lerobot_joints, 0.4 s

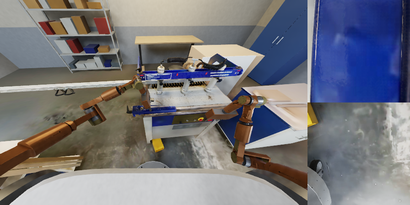R joints 117 -81 -63 -117 15 132 -3, 469 -453 35, 18 0 -98, 1 -100 0, 84. L joints 21 92 -42 -74 -57 91 15, 595 29 53, 2 -28 -96, -100 -7 0, 84. Base. Camera 120 2 626, 67 0 -75, 0 -100 1
{"right_j1.pos": 117.4, "right_j2.pos": -81.3, "right_j3.pos": -63.4, "right_j4.pos": -116.7, "right_j5.pos": 15.3, "right_j6.pos": 131.5, "right_j7.pos": -2.6, "right_grip.pos": 100, "left_j1.pos": 20.6, "left_j2.pos": 91.8, "left_j3.pos": -41.6, "left_j4.pos": -73.7, "left_j5.pos": -56.7, "left_j6.pos": 90.8, "left_j7.pos": 15.3, "left_grip.pos": 100, "forward.pos": 0.0, "left.pos": 0.0, "turn_left.pos": 0.0}

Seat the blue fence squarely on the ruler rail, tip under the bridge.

{"right_j1.pos": 117.4, "right_j2.pos": -81.3, "right_j3.pos": -63.4, "right_j4.pos": -116.7, "right_j5.pos": 15.3, "right_j6.pos": 131.5, "right_j7.pos": -2.6, "right_grip.pos": 100, "left_j1.pos": 19.3, "left_j2.pos": 91.7, "left_j3.pos": -41.4, "left_j4.pos": -74.8, "left_j5.pos": -56.8, "left_j6.pos": 94.1, "left_j7.pos": 13.7, "left_grip.pos": 100, "forward.pos": 0.0, "left.pos": 0.0, "turn_left.pos": 0.0}
